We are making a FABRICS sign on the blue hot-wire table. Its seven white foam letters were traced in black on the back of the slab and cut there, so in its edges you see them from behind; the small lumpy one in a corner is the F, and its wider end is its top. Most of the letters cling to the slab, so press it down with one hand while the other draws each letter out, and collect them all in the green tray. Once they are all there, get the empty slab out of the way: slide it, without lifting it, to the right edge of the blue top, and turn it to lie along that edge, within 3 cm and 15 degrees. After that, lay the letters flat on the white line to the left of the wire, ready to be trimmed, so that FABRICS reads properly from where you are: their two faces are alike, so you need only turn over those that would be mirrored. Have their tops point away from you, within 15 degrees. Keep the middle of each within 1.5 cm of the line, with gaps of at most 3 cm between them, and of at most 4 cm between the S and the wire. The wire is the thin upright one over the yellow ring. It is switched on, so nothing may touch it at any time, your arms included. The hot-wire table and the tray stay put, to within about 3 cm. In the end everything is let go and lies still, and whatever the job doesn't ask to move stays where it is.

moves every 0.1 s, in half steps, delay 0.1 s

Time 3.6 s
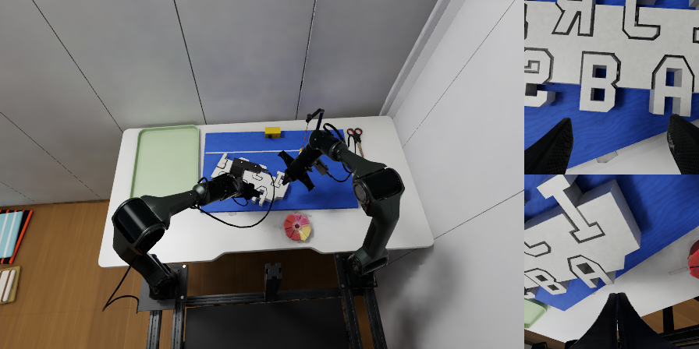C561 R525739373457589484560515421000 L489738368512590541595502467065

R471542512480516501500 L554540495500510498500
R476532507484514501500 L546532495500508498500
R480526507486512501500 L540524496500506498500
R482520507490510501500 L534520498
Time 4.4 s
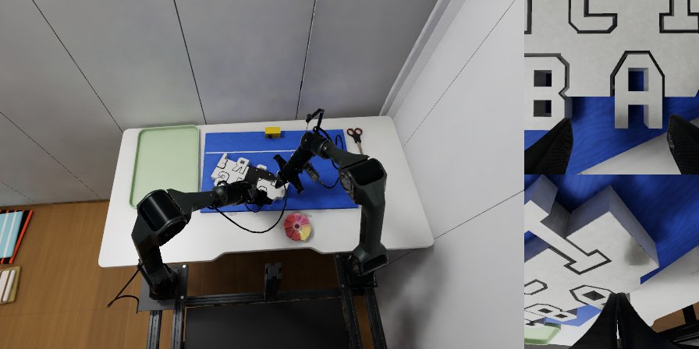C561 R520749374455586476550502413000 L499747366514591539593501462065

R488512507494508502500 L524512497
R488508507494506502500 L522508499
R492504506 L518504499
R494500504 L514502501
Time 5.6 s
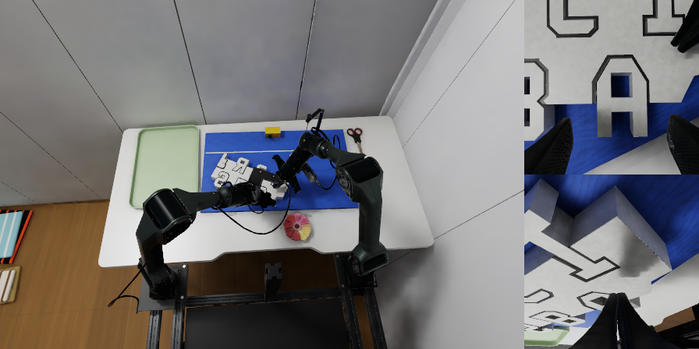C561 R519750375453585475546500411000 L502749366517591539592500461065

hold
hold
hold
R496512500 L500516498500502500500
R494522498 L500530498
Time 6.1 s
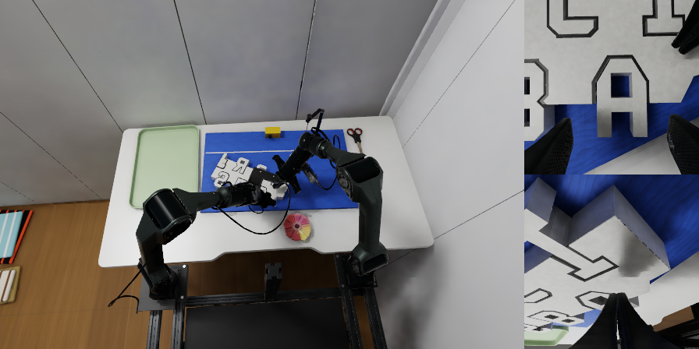C561 R519751375453585475547499411000 L502749366517590539592500461065

R496538492500500496500 L502548494500504500500
R501546490 L498558492
R504538492 L496546492
R511536491500498494500 L494530494
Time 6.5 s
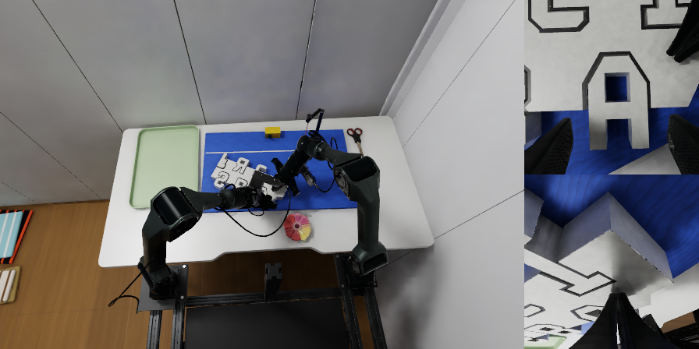C561 R518754374454585474546498411000 L503756366518590539591500459065

R515546485499498490500 L494520494
R517550481497498490500 L494516496
R519556479497496488500 L492516494
R519554479497496488500 L492512494
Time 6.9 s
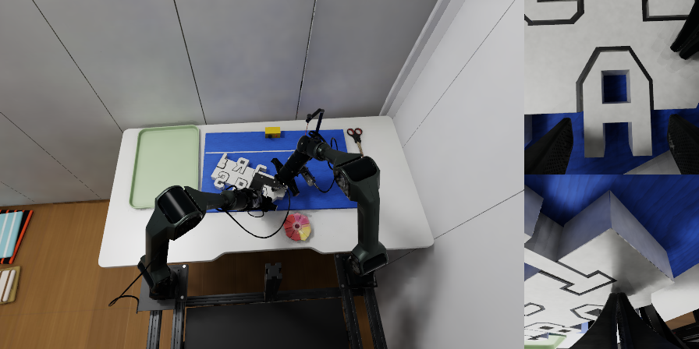C561 R518754374453585474546498411000 L503758366518590540591499459065

R521558479497496488500 L492510494
R521562477495496486500 L492508494
R524568475495496486500 L492506494
R526572473495496484500 L492506494
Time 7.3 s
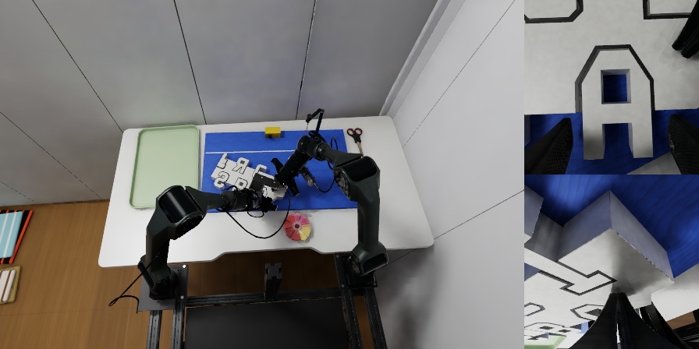C561 R518754374453585474546498411000 L503759366519590540591499459065

R528572474495494484500 L492506494
R526572473495496484500 L494506496500500502491
R526572473495496484500 L496504498500500500491
R526572473495496484500
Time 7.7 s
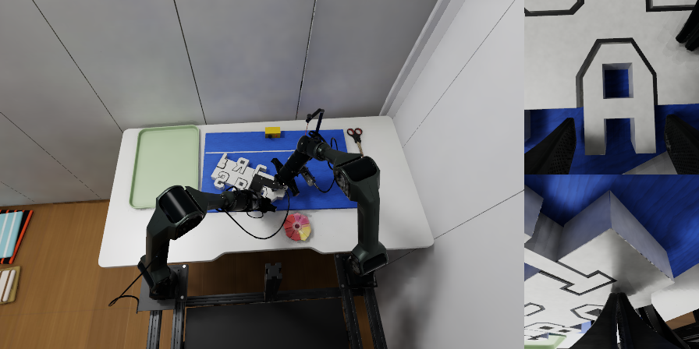C561 R518754374453585474546498411000 L502759365518590539591500459056

R526572473495496484500
R526572473495494484500
R526572473495494484500
R526572473495496484500 L498500502500500500483
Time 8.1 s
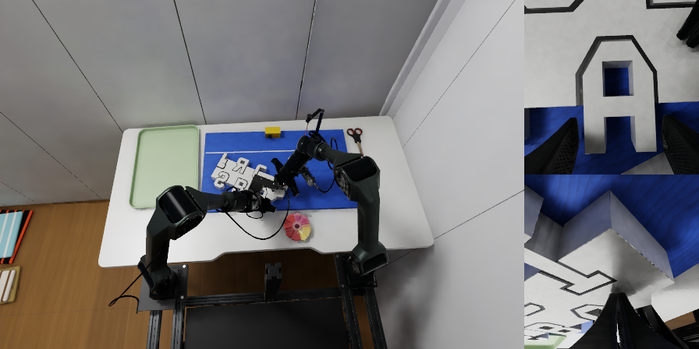C561 R518754374453585474546498411000 L502759365518590539591500459056

R526572473495496486500 L498500500500500500483
R526572473495494484500 L498500500500500500491
R526572473495494484500
R526572473495496484500
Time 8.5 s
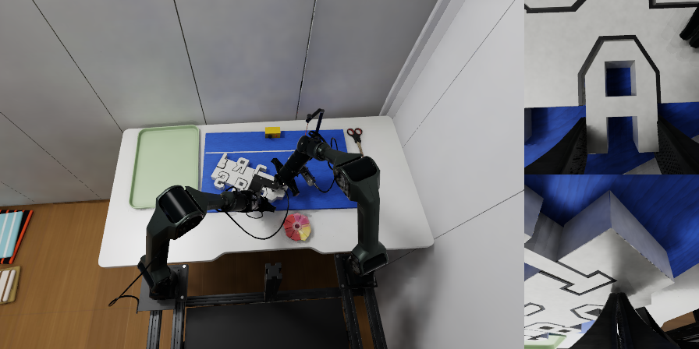C561 R518754374453585474546498411000 L502759365518590539591500459042

R526572473495496484500
R526572473495496484500 L502500500500500500480
R526572473495494484500
R526572473495494484500
R526572473495496486500
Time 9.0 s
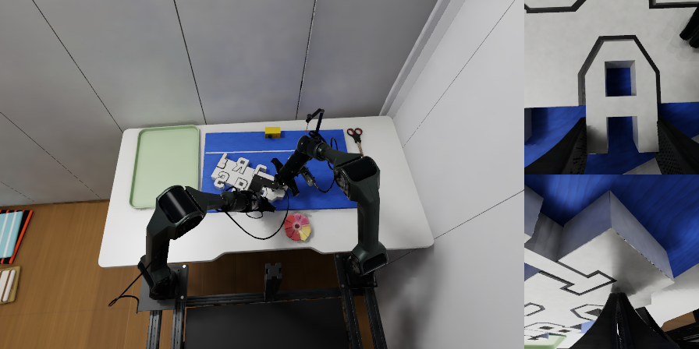C561 R518754374453585474546498411000 L502759365518590539591500459042

R526572473495496484500
R526572473495496484500
R526572473495496484500
R526572473495494484500
R526572473495494484500
R526572473495496484500
R526572473495496484500 L500488500
R526572473495494484500 L498478500
R526572473495494484500 L498462502
R526572473495496484500 L498446502
R526572473495496484500 L500440502
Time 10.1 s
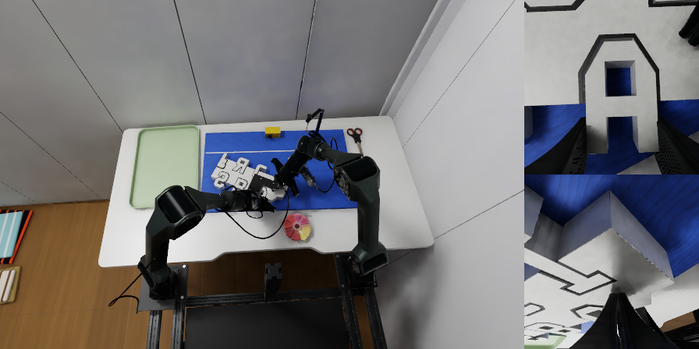C561 R518754374453585474546498411000 L502758365517591538591500458042

R526572473495496484500 L504436506
R526572473495496484500 L506446508506498496490
R528572474495496484500 L505458510506498494490
R528572474495496484500 L505464512506498494490
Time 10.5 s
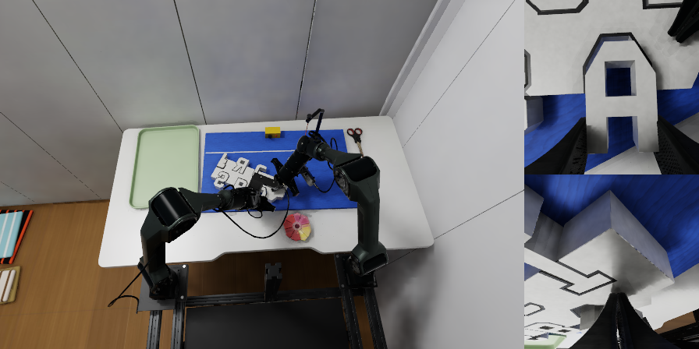C561 R517754374453585474546499411000 L501754363516592537591501458042

R528572474495496484500 L505466512506498494490
R528572474495496484500 L505466512506498494490
R528572474495496484500 L505468512506498494490
R528572474495494484500 L505472512504498494490
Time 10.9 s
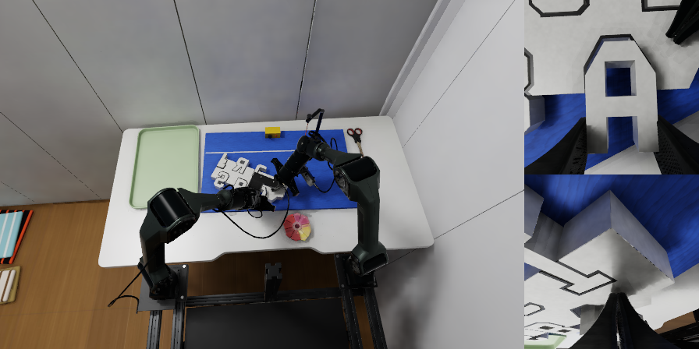C561 R517754374453585474546499411000 L502751364517591539591500458042

R528572474495494484500 L504488508
R528572474495496484500 L496506502
R528572474495496484500 L492512498
R528572474495496484500 L494512498
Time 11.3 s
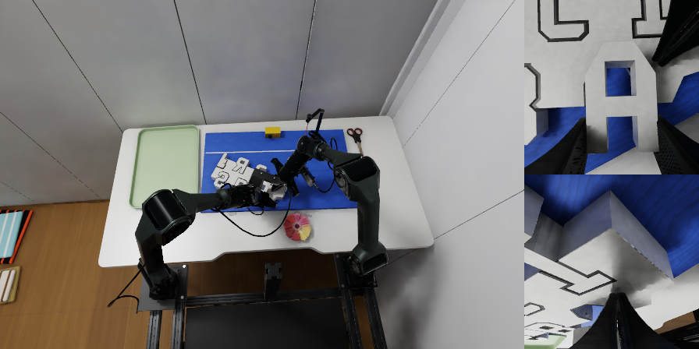C561 R517754374453585474546499411000 L503748366520589540591499458042

R528572474495494484500 L494510498
R528572474495494484500 L494510498
R528572474495496484500 L494510498
R528572474495496484500 L496508498
R528572474495496484500 L498506498
R528572474495494484500 L498504498
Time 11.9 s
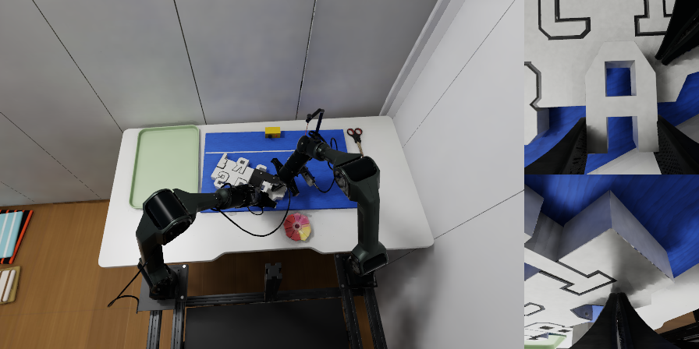C561 R517754374453585474546499411000 L503749365519590540591499458042

R528572474495494484500
R528572474495496484500
R528572474495496484500
R523554479495496488500 L496486502
R519536483497496490500 L492474504500498502490
R511510491500498494500 L469470520500492500490
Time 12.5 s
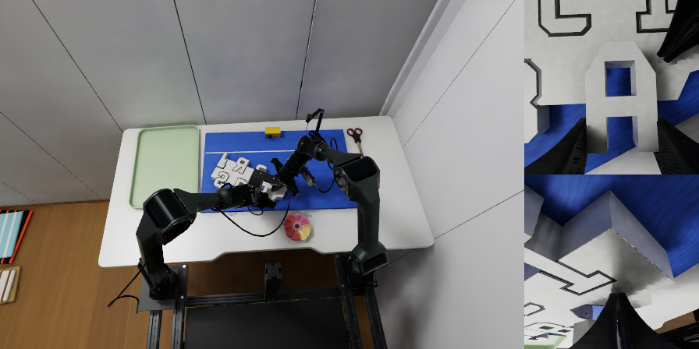C561 R517754374453585474546499411000 L501750365517591539591501458042

R504484496500500496500 L452466537502488498490
R506488496 L462470536504490496490
R498480504502502498500 L454480537504490498490
R487470515506504502500 L445486541502490498490
